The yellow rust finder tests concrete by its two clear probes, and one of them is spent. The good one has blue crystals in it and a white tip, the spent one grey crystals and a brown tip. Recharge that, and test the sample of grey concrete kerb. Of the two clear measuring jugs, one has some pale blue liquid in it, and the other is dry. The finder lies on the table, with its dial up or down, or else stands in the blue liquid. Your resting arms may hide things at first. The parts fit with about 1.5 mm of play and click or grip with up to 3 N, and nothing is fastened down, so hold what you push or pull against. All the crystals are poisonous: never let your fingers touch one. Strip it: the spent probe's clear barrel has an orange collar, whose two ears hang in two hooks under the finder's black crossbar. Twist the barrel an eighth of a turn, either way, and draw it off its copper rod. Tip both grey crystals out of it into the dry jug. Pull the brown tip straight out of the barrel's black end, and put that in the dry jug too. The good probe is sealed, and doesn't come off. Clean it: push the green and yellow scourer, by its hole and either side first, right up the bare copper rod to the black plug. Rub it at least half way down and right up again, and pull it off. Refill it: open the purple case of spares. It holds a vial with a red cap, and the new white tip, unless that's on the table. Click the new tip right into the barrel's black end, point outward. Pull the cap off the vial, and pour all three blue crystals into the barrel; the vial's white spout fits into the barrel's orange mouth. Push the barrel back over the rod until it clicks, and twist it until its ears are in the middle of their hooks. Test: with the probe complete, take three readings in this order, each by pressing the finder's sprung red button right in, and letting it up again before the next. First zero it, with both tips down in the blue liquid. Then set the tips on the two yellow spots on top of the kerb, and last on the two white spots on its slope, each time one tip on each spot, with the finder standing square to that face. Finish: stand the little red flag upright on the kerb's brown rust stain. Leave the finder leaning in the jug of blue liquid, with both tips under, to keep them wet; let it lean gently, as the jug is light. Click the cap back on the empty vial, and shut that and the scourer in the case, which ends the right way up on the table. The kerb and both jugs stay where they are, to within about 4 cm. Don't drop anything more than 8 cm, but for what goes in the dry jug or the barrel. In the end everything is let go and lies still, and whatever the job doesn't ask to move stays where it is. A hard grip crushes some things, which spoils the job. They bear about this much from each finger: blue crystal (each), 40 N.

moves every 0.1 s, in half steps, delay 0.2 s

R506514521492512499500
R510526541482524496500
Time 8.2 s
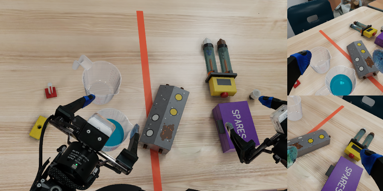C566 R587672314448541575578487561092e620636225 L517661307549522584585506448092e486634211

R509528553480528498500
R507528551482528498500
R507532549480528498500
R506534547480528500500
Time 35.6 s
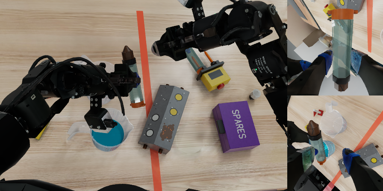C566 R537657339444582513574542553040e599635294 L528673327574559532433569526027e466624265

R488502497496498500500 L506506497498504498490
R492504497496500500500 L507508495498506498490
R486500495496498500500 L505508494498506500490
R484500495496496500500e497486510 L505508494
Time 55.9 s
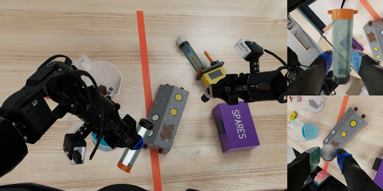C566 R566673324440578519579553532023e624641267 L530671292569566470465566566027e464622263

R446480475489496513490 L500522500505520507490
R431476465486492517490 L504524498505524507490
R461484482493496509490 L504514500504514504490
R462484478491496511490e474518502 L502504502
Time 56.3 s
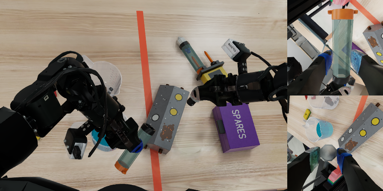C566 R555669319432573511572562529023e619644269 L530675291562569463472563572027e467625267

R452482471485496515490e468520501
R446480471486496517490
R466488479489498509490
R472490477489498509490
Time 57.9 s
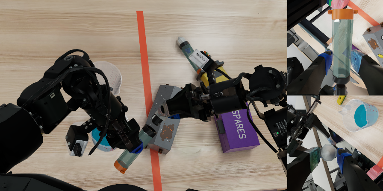C566 R539663307420560493558579519023e609650268 L530675291561570463472563573027e467625268

hold
hold
hold
R498504498498498500490
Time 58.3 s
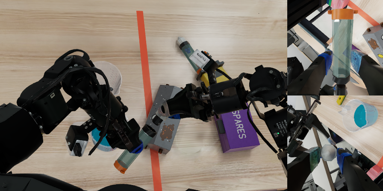C566 R539663307420560494558579519023e609650268 L530675291561570463472563573027e467625268

R498506496
R495508493
R493510491
R491510487
R491510487
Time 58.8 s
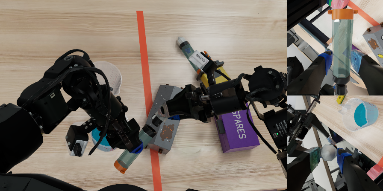C566 R539664306420560493558579518023e609650267 L530675291561570463472563573027e468625268

R487510487
R487512487
R487510485
R488512483
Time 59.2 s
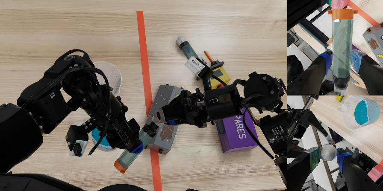C566 R537666303420560493558579518023e608651265 L530676291560570463472563573027e468625268

R486512483 L504498502
R488512483 L504498502
R491508489
R493506489
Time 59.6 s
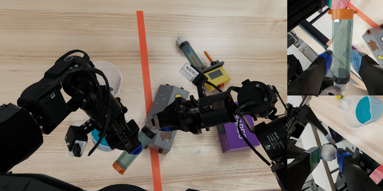C566 R535668301421560493559579518023e608651264 L530676291560570462472563573027e468625268

R495504491 L504496500
R500498498 L504496500
R506494503 L504496500
R506494503 L504496500
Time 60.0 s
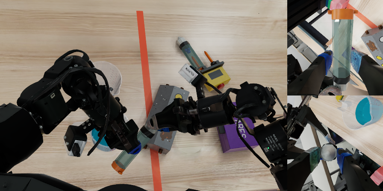C566 R535668301420560494559579518023e607652263 L529676291560571462472563573027e468625268

hold
hold
hold
R498498500500498502520
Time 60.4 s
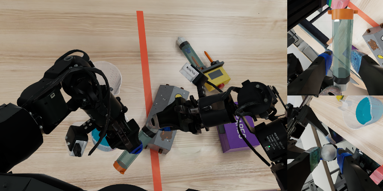C566 R535668302420560493558579518023e608652264 L530675291561570463472563573027e468625268

R498500500500498502520
R500500500502498500516
L496504500
L496502500
L496502500
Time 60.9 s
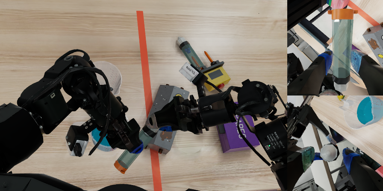C566 R535667301420559492557580518041e608651264 L530675291561570463472563573027e468625268

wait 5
R526488500498500502500
R554474499496498504500
R568470502496500504500
R568496498502504496500
R569520496511508489500
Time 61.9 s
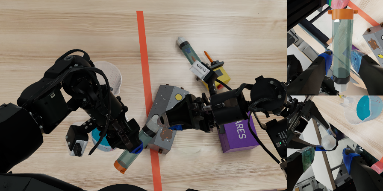C566 R543663301419558490555581518041e613649262 L530675291561570463472563573027e468625268

R563524494511508487500
R556528499518510482529 L480508494490486503490
R556534505524510476529 L461514488481474506490
R550536503527510474516 L449518487475466510490
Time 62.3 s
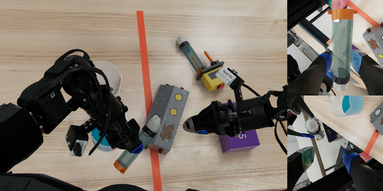C566 R556668301425566499564573523053e620646255 L530675291562569463471564572027e467625267

R546534504527510474500 L453520484473466508490
R540532504525506474500 L457520484475466508490
R540532506525506472500 L455522484475464508490
R536532505525504472500 L459522486475464506490
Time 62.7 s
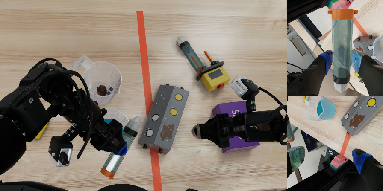C566 R565675302439578517578554531069e625642248 L520678290566568467453571552027e464622262

R532534499523502472500 L459522486475466506490
R530534501521502470500 L463522487475466506490
R528532501521502470500 L463522488475464506490
R526530502521502470500 L465524489477464506490e496502474
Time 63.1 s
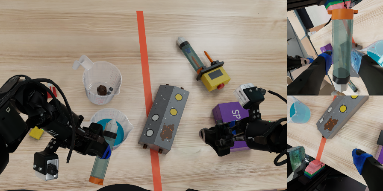C566 R573681305458584534588529537069e627639244 L513681288571565473441576528027e462620258

R526532500517502469500 L465524487477464506490e496502474
R524532502515500469500 L469520489478464504490
R526534504515500467500 L469522491477464506490
R522532506515502467500 L470522495479464506490
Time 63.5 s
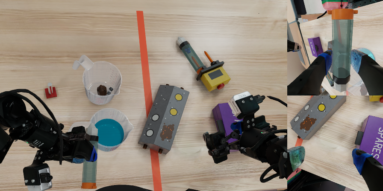C566 R579687306478586547592502540069e627639243 L507685286575564480435576501027e461620254

R521528510515502465500 L471522491479464506490
R519528508511502465500e466528495 L473522489479464506490
R519528508509504465500e459530490 L475524490477464506490
R516528505507504465500 L477524490477464506490
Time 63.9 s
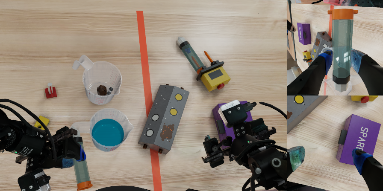C566 R584693309503581558588470537069e622643244 L501689287576564493436572472027e461619251

R516528503505506464500 L477524490479464506490
R513522509505508464500 L477524490479464506490
R511522509503508464500e440530496 L479524490479464508490
R509520509503510464500e430528491 L481522492479464508490
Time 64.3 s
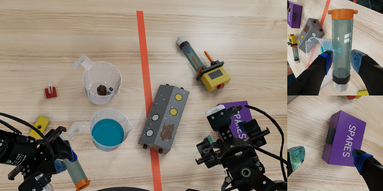C566 R587697310523575561579449533069e614648244 L498693287575566502443566450027e460618249

R512522505503514464500 L483522490479466506490
R510520503501516464500 L489522491481466506490
R505514511503516466500 L489522491481466506490
R499512508503518468500e419514510 L491520491479466506490
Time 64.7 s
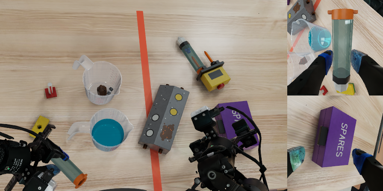C566 R589700312547564561565428525069e602653245 L494697288569571513456555429027e460617248

R499508506503520466500e413508512 L491520491479466508490
R500508502501524470500 L495520493481468508490
R499504506503526470500 L495520493481468506490
R500504504502516482500 L497518494479466506490
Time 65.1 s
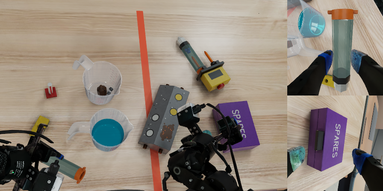C566 R588701314568548556549414515069e588655249 L491701288561577520474544414027e460616247

R500506500499506494500 L499518494479466508490
R505504494e489498491 L500518496481468508490
R504502496e491498489 L500516500481468508490
R500504496 L504516500481468508490
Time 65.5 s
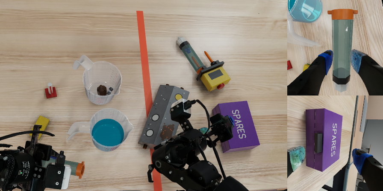C566 R587701316575541551542410510069e581655254 L489705288549584524497529404027e460616246

R503506492 L508516501481468508490e505516490
R503504494 L512516501481470506490e507520491
R500502496 L514516503481468506490
L512516501479468508490
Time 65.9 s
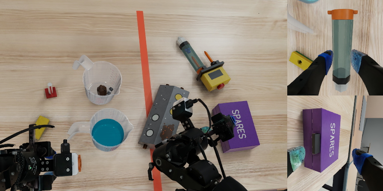C566 R587701315575542551543410510069e581655254 L489709289536590523519517403027e461619245

L514514503479470506490
L516512505481470506490
L515512507481470508490
L515512509490484503490
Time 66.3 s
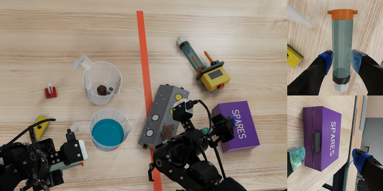C566 R588701315576542550543410510069e581655253 L489712289526595516539505408027e462622246

L511512509
L502514504
L500516502
L504516500
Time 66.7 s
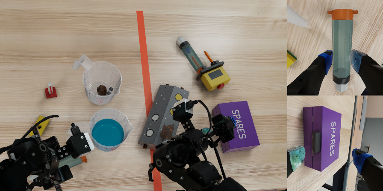C566 R588701315576542550543410510069e581655253 L491715290524596514546502411027e464626247

L504516498
L504510496
L502504498
L502502496
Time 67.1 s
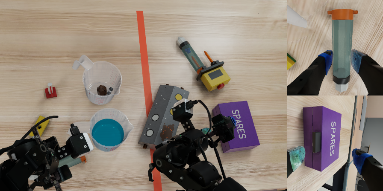C566 R588701315576542550543410510069e581655253 L491717291524596515546502411027e464628247

L502502496
L502502496
L502502496
L502502496
L502502496
L502502496
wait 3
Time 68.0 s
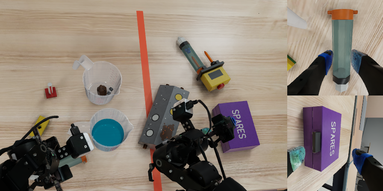C566 R588701315576542550543410510069e581655254 L491717291524596515546502411027e464628247

R511508509 L500500498500500500520
R523516516 L500500500500500500520
R530518521 L500500500500500500516
R534512527
R522506518
R511500509
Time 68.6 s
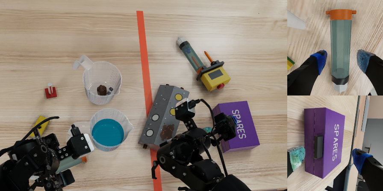C566 R591705318575543551543411512069e582655255 L491717290525596514545502411045e465628247

R506478505501498506500
R510458505503498512500
R516452505506496519500
R522454504506496523500e534500457
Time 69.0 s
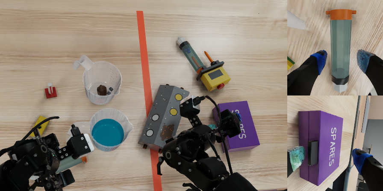C566 R593701319572546552548413512069e586655252 L491717290525596514545502411045e465628247

R530454505506496521500e536496461
R534456505508498521500
R537460510508496521500
R539462510506496521500 Le495492510
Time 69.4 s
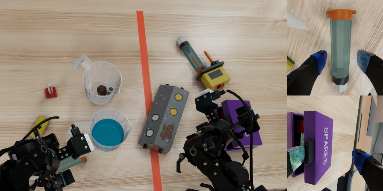C566 R598694319563555555559420512069e593655246 L491717290525596514545502411045e464628247

R543466510506496521500 Le495492510
R545470510508496521500
R549474511506496519500 L497498506
R551478509506496519500
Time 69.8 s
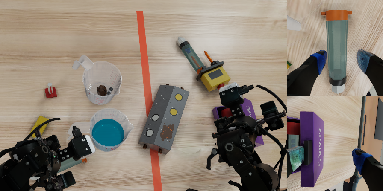C566 R605689321551563559571431512069e602653242 L492718289525596513545500410045e464628248

R553484509506496519500
R553490509504496516500
R553496509504496516500
R554502507504498518500
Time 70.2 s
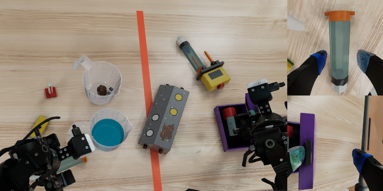C566 R614686323539567563580441513069e610649239 L492717290525596514545501411045e464628248

R550510505502498516500
R542514502499498512500
R532516499497498510500
R518512496497498506500
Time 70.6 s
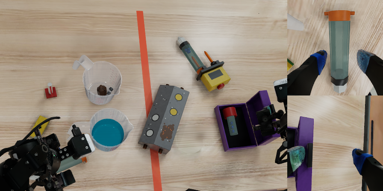C566 R624686325529568567586451512069e616646237 L492717290525596513545501411045e464628248

R514514495497498506500
R512514497497498508500
R514518495497500508500
R514516495497500506500
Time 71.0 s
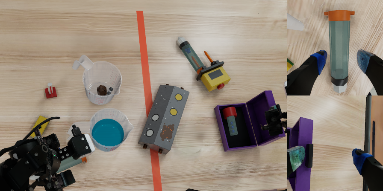C566 R627687326525569568588455513069e617645237 L492717290525596513545501411045e464628249

R513516495497498506500
R511516495497496508500
R507514495495498506500 Le497494508
R503512494 Le497494508
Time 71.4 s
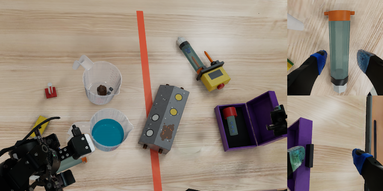C566 R630688326522569569590458513069e618644237 L492717290525596513545501411045e464627249

R499508494
R498508496
R498508496
R498508496
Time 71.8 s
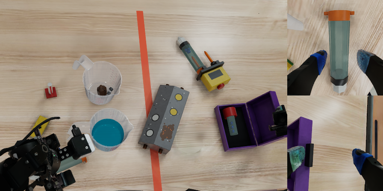C566 R631688326522569569590458514069e619644237 L492717290525596513545501411045e464627249

R498506496
R498506496
R496506498
R496504498
R477492486 L494470499504494496500
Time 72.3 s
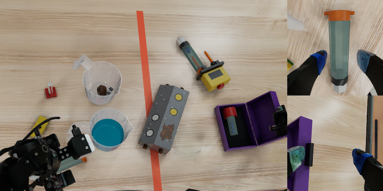C566 R631688326522570568590458514069e619644236 L492717290525596513545501411045e463625249

R458478474 L486440499507490495500
R462480480 L488450499504494496500
R458476498496494504500 L491468505509486491500
R449468509491492505500 L489472513516476483500
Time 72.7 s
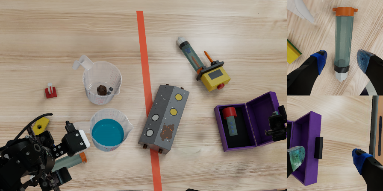C566 R625689321519574565591461517069e618644236 L488710291525595518549503413045e461620247

R433474532493486513500 L474476516515476487500
R435480548496484518500 L472484517511478489500
R452486546497488514500 L476490516509482489500
R457498548497490514520 L472494517509482491500
